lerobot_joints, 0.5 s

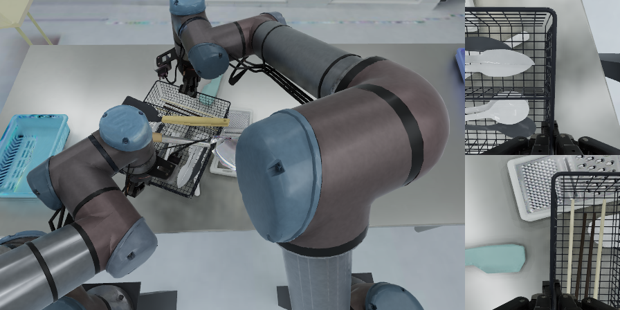R joints 111 -55 79 -117 -86 -46, 614 92 110, 3 9 -100, -93 38 0, 6. L joints 42 -107 139 -117 -80 -117, 324 209 104, 8 18 -98, -93 37 -1, 5. Camera 67 -4 764, 44 -3 -90, -4 -100 2
{"right_j1.pos": 111.2, "right_j2.pos": -55.4, "right_j3.pos": 78.9, "right_j4.pos": -116.5, "right_j5.pos": -86.2, "right_j6.pos": -46.2, "right_grip.pos": 7, "left_j1.pos": 41.5, "left_j2.pos": -107.2, "left_j3.pos": 139.0, "left_j4.pos": -117.0, "left_j5.pos": -80.3, "left_j6.pos": -116.5, "left_grip.pos": 6}

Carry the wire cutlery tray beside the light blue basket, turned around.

{"right_j1.pos": 114.3, "right_j2.pos": -52.2, "right_j3.pos": 73.1, "right_j4.pos": -113.9, "right_j5.pos": -86.0, "right_j6.pos": -47.6, "right_grip.pos": 0, "left_j1.pos": 43.7, "left_j2.pos": -109.1, "left_j3.pos": 140.3, "left_j4.pos": -115.8, "left_j5.pos": -80.6, "left_j6.pos": -119.1, "left_grip.pos": 0}
